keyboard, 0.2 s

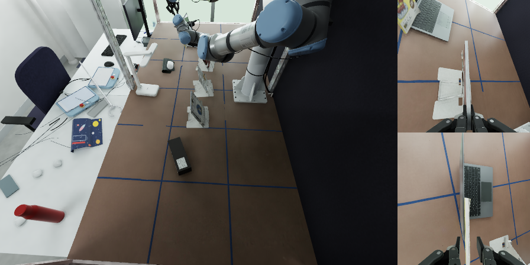R -216 730 1821, 35 93 -9, 90 -36 -24, 34. L -1 794 1396, 48 80 36, 88 -46 -15, 8. Camera 1008, 0 84 55, 100 0 0

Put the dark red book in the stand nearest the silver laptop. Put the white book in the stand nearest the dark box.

R> x1 L> d3 f8 l1 x8
